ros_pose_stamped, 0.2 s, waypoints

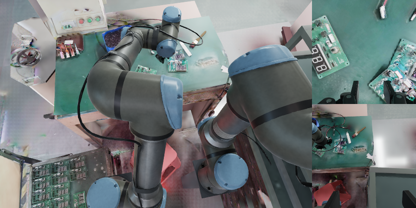R 258 -443 1181, 47 1 -88, 0 -100 -1, 87. L 624 -116 549, 11 3 -99, 56 -83 3, 39. Camera -11 48 1373, 41 -7 -91, -17 -98 0
right_pose: {position: {x: 0.2584, y: -0.4433, z: 1.1808}, orientation: {x: -0.971, y: 0.001, z: -0.240, w: 0.006}}
right_gripper: {position: 0.0870}
left_pose: {position: {x: 0.6236, y: -0.1155, z: 0.5489}, orientation: {x: -0.954, y: -0.293, z: -0.056, w: 0.000}}
left_gripper: {position: 0.0386}

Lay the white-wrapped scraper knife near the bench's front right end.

left_pose: {position: {x: 0.6640, y: -0.1840, z: 0.5459}, orientation: {x: -0.971, y: -0.230, z: -0.059, w: 0.004}}
left_gripper: {position: 0.0382}
